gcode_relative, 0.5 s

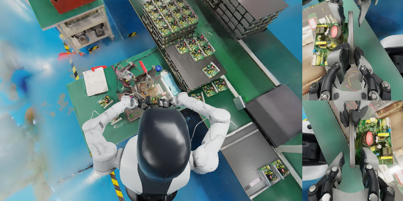R 401 -47 143, -5 74 -67, 100 7 0, 33. L 395 25 145, 6 -85 -53, -100 -7 0, 8. Camera 77 23 1299, 31 0 -95, 3 -100 1

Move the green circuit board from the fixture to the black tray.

T1 G91 G1 X0.1 Y0.1 Z0.0 A-0.4 B0.0 C0.2 S0.0
T2 G91 G1 X0.7 Y0.3 Z0.0 A0.0 B0.0 C0.0 S0.0
